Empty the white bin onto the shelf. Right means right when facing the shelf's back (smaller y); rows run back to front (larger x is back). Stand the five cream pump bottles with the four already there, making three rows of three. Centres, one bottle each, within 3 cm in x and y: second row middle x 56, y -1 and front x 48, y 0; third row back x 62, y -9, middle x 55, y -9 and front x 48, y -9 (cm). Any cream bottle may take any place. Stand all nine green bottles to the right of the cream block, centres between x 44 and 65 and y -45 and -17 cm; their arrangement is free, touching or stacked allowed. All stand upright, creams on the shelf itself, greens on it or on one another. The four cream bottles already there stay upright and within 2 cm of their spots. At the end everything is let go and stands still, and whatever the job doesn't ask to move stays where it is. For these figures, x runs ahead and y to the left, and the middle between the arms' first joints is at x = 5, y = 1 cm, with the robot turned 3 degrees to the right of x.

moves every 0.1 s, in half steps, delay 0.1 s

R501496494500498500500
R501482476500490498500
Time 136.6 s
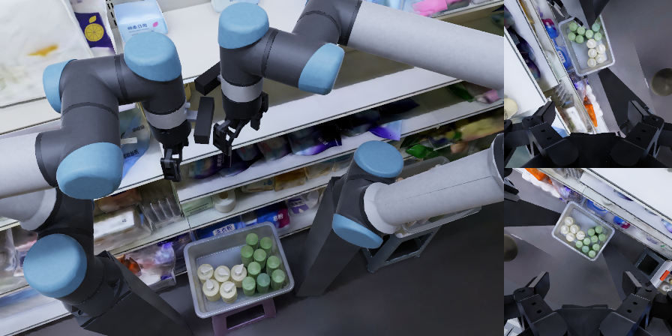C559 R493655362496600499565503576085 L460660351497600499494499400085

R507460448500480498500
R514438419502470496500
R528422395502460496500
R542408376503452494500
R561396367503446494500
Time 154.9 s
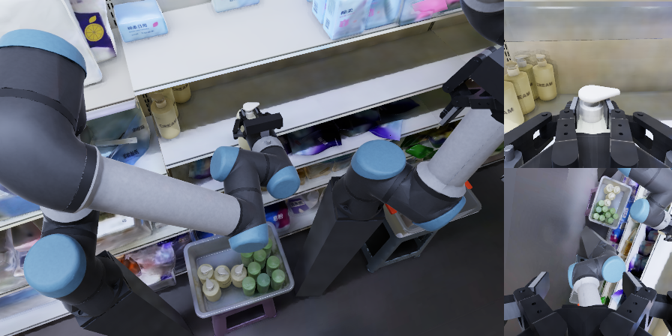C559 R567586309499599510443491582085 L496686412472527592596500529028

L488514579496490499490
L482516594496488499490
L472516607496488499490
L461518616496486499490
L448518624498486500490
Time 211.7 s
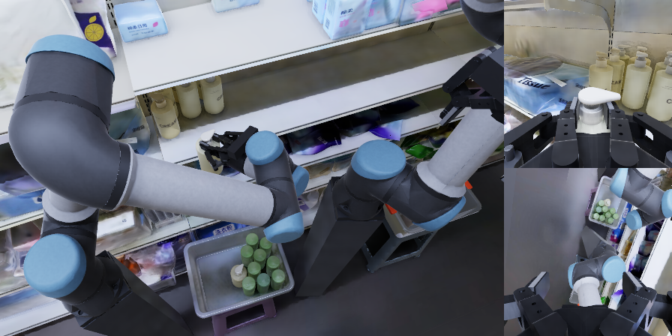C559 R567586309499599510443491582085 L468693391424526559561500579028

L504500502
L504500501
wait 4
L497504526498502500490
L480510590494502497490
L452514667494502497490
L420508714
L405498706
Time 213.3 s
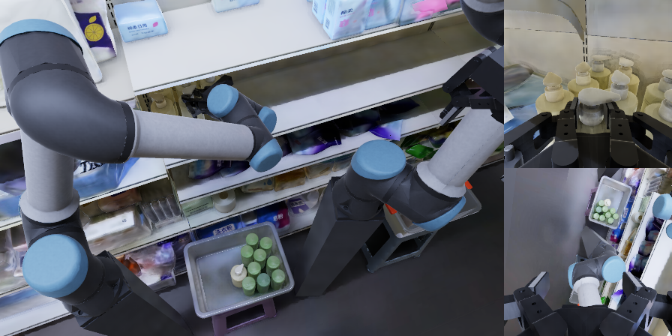C559 R567586309499599510443491582085 L451693433424528559562502579028

hold
L502512500
L502522500
L500522500
L498518500
L498510498
L498510498
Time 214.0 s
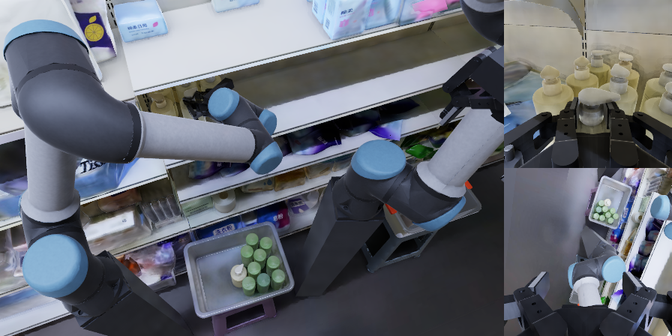C559 R567586309499599510443491582085 L452696434424528559562501579028

L500500500
L500500500
L498488500
L498492498
L498494498
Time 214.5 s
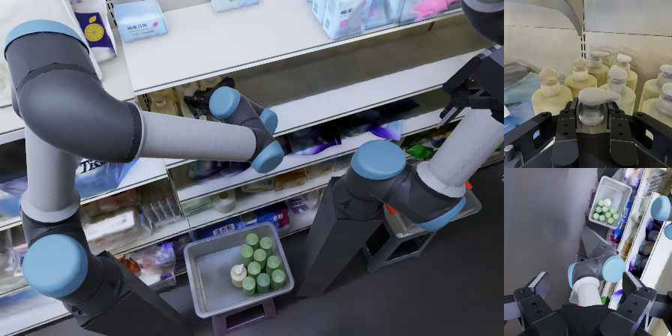C559 R567586309499599510443491582085 L452695434424528559562502579028

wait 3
L496502498
L494506497
L494506497
L496506498
L496506498
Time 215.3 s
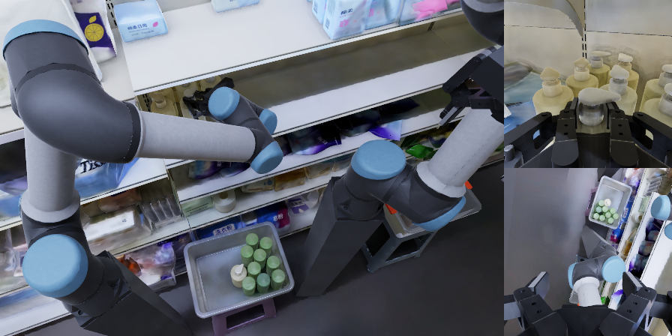C559 R567586309499599510443491582085 L451696434424528559562501579028

L496506498
L496506498
L496506498
L496506498500500500540
L496504498500500500540
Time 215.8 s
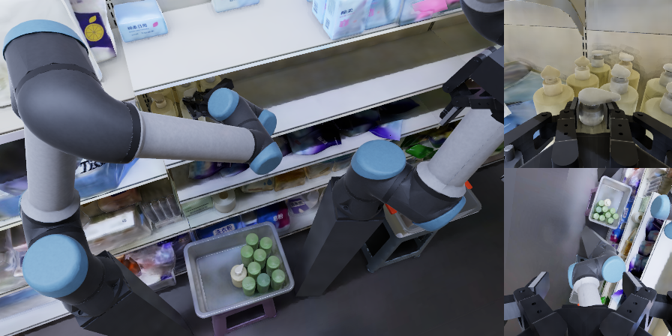C559 R567586309499599510443491582085 L451696433424528559562501579028

L498504498500500500540
L498504498500500500533
L498502498500500500521
L498500498500500500509
L507496495
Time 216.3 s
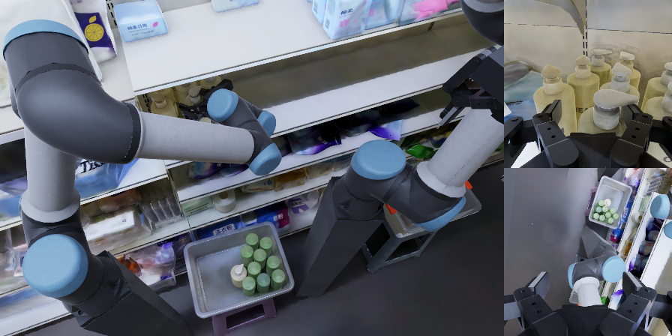C559 R567586309499599510443491582085 L451697433424528559562501579070

L513494490
L518494486
L520496486
L520498488
L518498488
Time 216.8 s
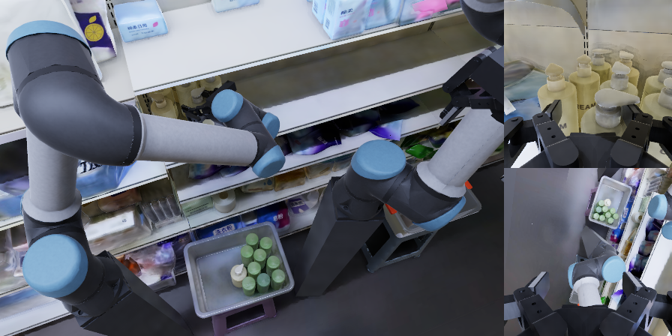C559 R567586309499599510443491582085 L454696430424528559562501579070

L515500490
L515500490
L515500492
L511498495
L513492494
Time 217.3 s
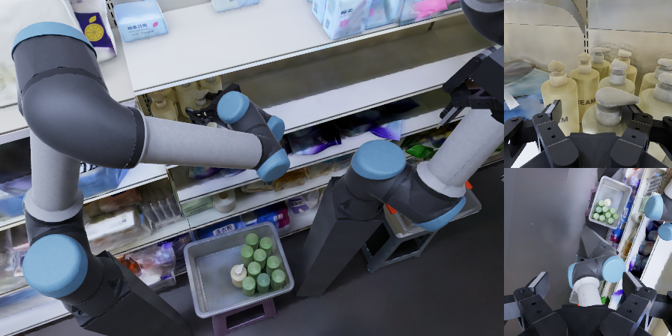C559 R567586309499599510443491582085 L457696428424528559562501579070

L515484492
L520478488
L517474490
L513482494
L506488499
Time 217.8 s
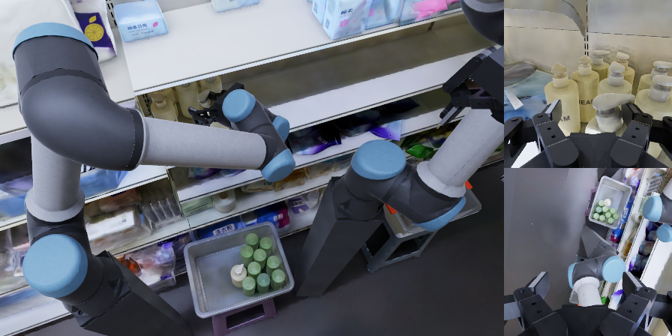C559 R567586309499599510443491582085 L459693426424528559562502579070

L504494501
L504494501
L504494501
L502496502
L502496502
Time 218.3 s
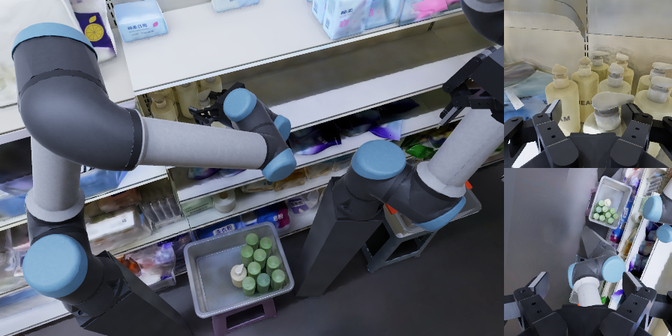C559 R567586309499599510443491582085 L460692426424528559562501579070

hold
hold
hold
hold
hold
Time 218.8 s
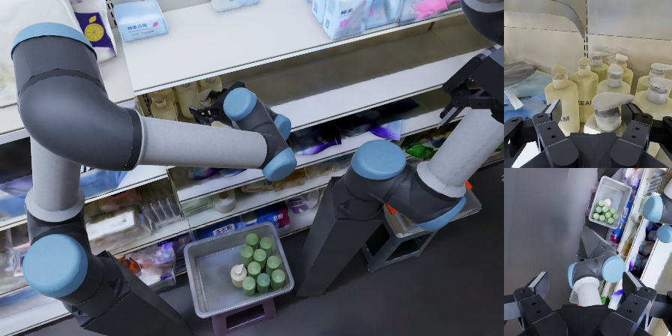C559 R567586309499599510443491582085 L460692426424528559562501579070

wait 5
L499502504
L501502508
L502504516
L503506521
L503508525
L503508525
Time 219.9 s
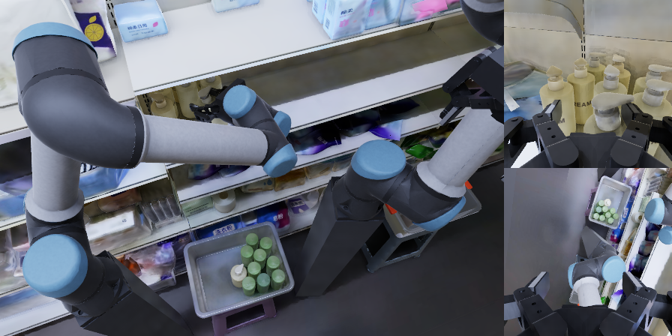C559 R567586309499599510443491582085 L460692429425528559562501579070

L503508525
L501508522
L502512514
L501514508
L502516502
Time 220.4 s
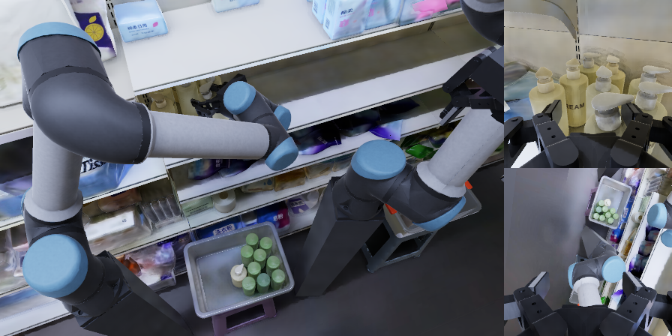C559 R567586309499599510443491582085 L461693434425528559562501579070

L500514502
L500514500
L500514500
L504512502
L510512503
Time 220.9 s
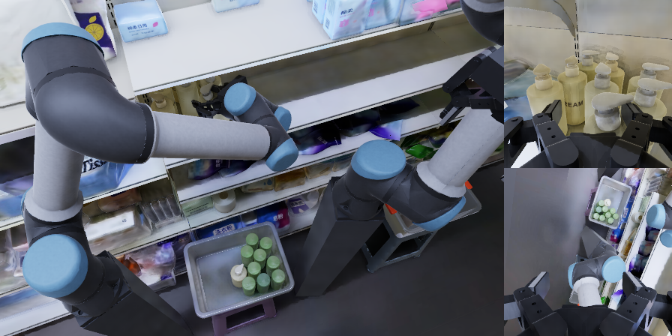C559 R567586309499599510443491582085 L461694434425529559562500579070

L515510506
L517510506
L519510506
L519510506
L514508504
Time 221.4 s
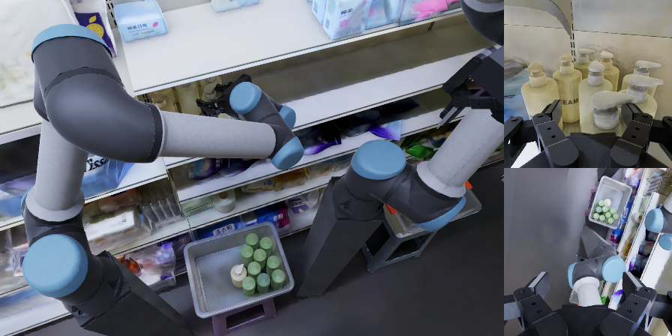C559 R567586309499599510443491582085 L465695436425528559562500579070

L514508504
L514508502
L516510504
L514510502
L514510504
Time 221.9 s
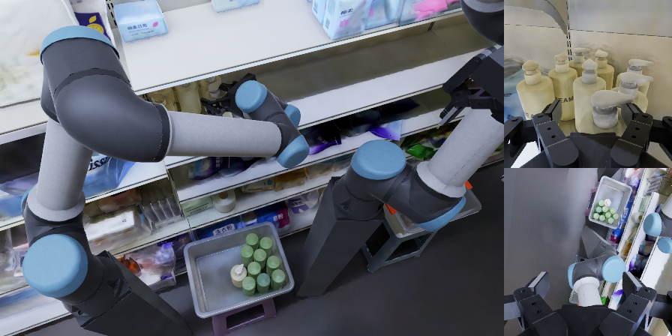C559 R567586309499599510443491582085 L468695437425528559562500579070

L512508502
L510508501
L508508501
L508508503
L506508503
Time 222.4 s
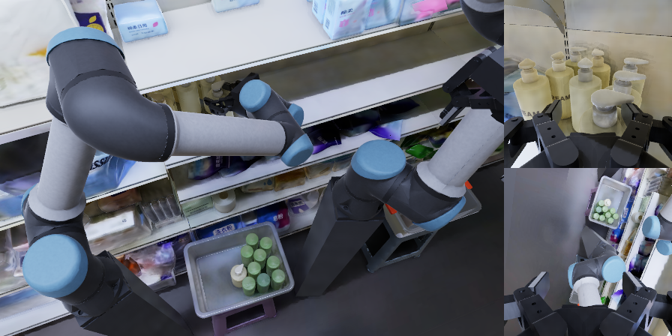C559 R567586309499599510443491582085 L470696438425528559562500579070

L505508505
L505508505
L505508505
L504508502
L504508502
